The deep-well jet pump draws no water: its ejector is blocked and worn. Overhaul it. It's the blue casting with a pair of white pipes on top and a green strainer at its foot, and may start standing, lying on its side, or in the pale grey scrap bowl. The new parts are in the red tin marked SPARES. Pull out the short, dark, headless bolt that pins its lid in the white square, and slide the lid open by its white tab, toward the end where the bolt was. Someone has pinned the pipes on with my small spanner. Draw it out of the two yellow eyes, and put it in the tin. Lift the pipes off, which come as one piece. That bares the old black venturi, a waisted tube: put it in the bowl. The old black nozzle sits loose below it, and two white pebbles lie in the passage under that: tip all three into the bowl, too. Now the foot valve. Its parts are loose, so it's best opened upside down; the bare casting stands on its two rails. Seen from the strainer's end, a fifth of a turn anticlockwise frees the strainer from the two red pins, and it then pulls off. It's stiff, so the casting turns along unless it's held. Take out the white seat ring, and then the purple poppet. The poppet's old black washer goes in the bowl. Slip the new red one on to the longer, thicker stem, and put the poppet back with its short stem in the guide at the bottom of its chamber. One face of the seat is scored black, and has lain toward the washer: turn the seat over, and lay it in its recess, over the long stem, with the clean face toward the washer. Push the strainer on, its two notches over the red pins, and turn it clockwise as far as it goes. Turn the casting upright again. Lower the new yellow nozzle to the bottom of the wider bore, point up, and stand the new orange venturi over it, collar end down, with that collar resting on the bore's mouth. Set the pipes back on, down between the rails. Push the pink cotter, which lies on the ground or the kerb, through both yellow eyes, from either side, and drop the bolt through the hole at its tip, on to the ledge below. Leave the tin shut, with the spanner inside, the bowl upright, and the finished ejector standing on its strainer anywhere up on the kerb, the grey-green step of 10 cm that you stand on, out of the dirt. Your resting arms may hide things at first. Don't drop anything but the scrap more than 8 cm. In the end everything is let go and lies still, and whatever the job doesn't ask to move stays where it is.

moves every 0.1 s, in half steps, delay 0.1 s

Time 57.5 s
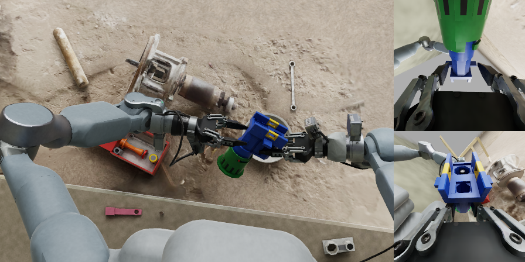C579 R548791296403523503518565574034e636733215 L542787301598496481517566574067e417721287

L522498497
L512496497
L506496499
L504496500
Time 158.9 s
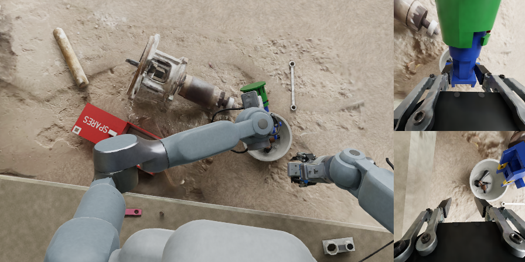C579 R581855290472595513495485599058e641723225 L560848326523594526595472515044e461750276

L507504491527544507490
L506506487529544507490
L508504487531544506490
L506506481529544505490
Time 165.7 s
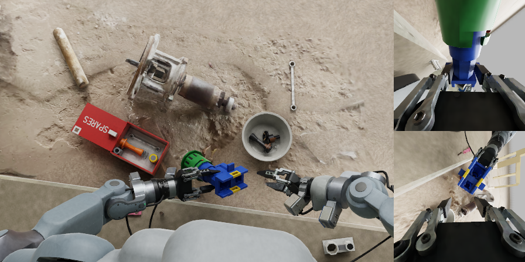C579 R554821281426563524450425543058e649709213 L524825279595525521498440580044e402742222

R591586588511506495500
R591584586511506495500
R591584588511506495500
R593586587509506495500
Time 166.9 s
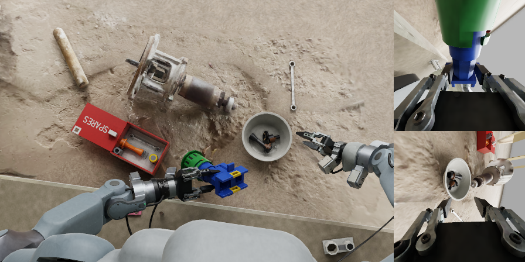C579 R589855316432562539448421534058e631734234 L524824279595525521498440580044e402743223

R494500485491512495500 L519506520485502506490
R490500469485524492500 L535510540469504510490
R471492445475534491500 L556504566459506511490
R460492438469540490500 L565504573451508512490
R454486437465540492500 L565508585443502515490e728624434
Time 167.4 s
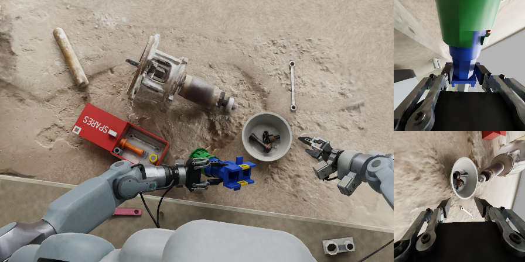C579 R591856311445571543450430551058e637729225 L530827283593534511505456589044e406746225

R457488443463538494500 L556514598436500518490e711596512
R464488452461538497500 L559518602439500526490e677562583
R471490457459538497500 L563516601453504530490e633528633
R475492463459536497500 L553528586477510539490
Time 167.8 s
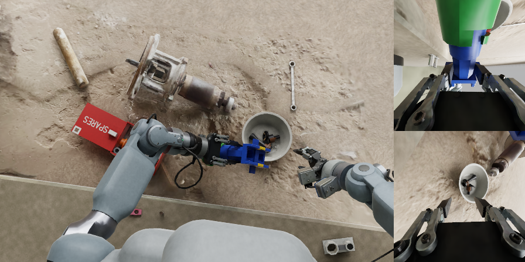C579 R585855298464587533469455584058e641725218 L543831299586551490514496599044e443764229

R478494466458536499500 L542544567490516548490
R479492476466530500500 L538544550502522550490
R486494484474524499500 L536540546510526549490
R493496493486514498500 L527536537521528542490
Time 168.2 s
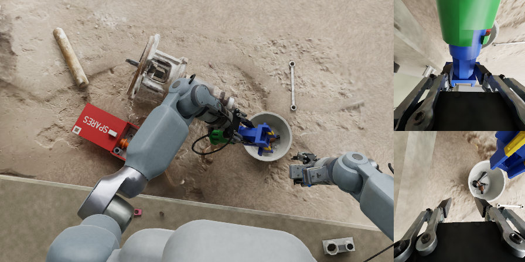C579 R582855290471595515491482598058e640726219 L551840313562576480524506597044e458762253

R494498503 L522530532527530537490e530464579
R497498504 L513528523532532530490e512468563
L505524522538536530490
L500518516539536523490
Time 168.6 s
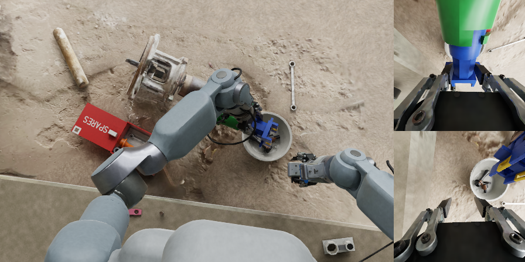C579 R581855290473595512495486599058e640727220 L555844320541590485541496591044e464756267

L507508511538536517490
L507504509538538515490e486488520
L505504509538538515490e483486524
L505504511536542514490
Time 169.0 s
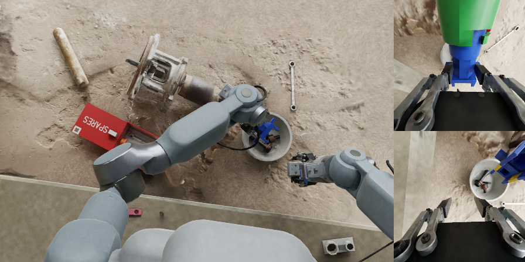C579 R581855290472595512495486599058e639727220 L556847323525597506567478571044e464753271

L509502507532546512490
L511500507528548511490
L511500507526548511490
L511500507528548511490
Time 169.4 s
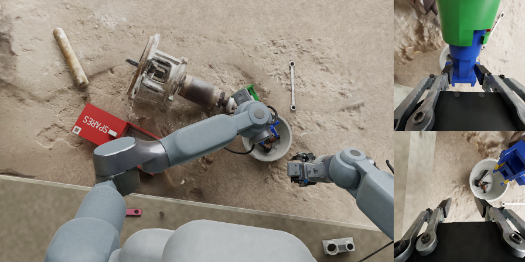C579 R581854290472595512495486599058e639727220 L558848325522596519588472538044e462751275

L513500504527548509490
L510502501529548509490
L510502501531546508490
L509502493531546506490
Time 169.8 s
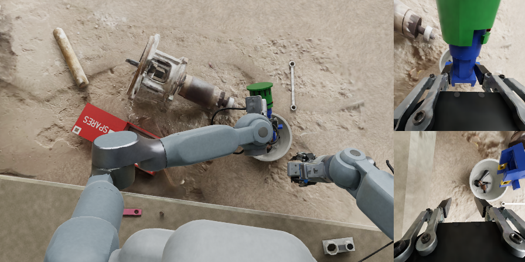C579 R581854290472595512495486599058e639727220 L561848325525592530597474500044e460748278

L509502491533546506490
L505502491535544504490
L507504489535544504490
L507504489531538504490
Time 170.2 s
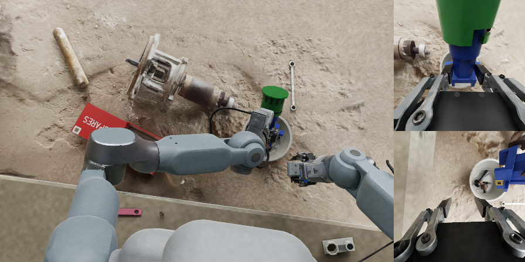C579 R581854290472595512495486599058e639727220 L563848323534585541591482462044e456746280

L507502491527534503490e486500498
L504498500516518500490e487504494
L496500502
L499498506
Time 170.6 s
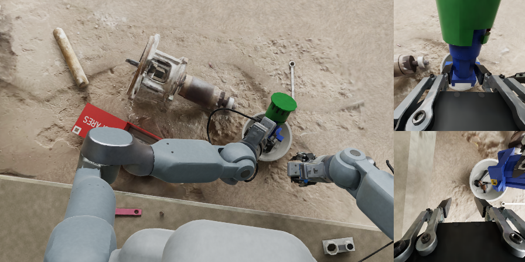C579 R581854290472595512495486599058e639727220 L564849321541579545582490444044e454746281

L501496508
L501496508
L501496508
L501496508
L501498506
L500498504
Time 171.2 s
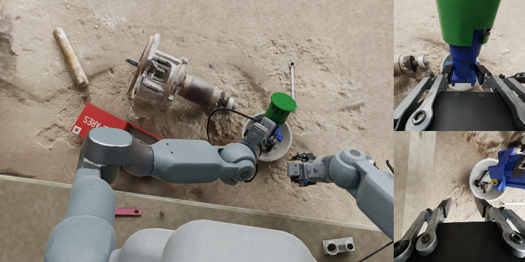C579 R581854290472595512495486599058e639727220 L564849321541579546582490444044e454746281

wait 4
L500500502512508501490
L500500498524518499490
L495508489534526500490
L490510487541530503490
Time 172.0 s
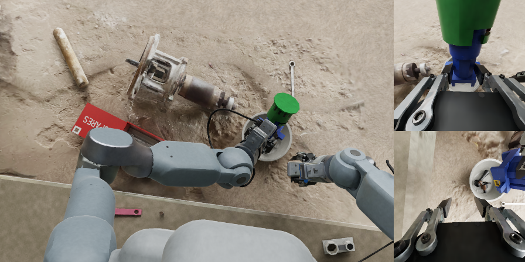C579 R581854290472595512495486599058e639727220 L565847322546572552577497436044e453746280

L490512483543532503490
L490512487545532503490e491518477
L489514489545532503490e493520473
L484516488541530503490
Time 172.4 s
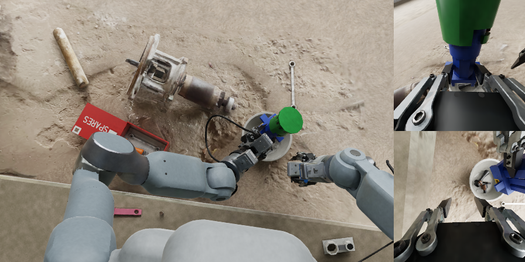C579 R581854290472595512495486599058e639727220 L565847320560553560560520423044e452748278

L485514492543530503490
L491512493545530503490
L491512491545530503490e519522472
L489512493545530503490e520524467
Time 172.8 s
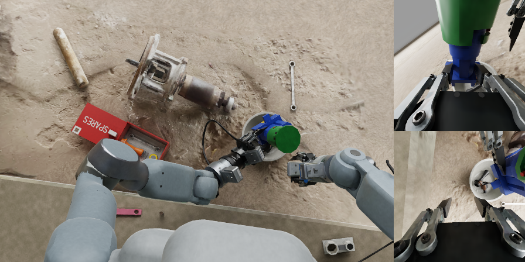C579 R581854290472595512495486599058e639727220 L565847317574534559542545421044e455751275

L484514500538522501490
L486512504532520502490
L491508505503508494490
L490502513478498485490
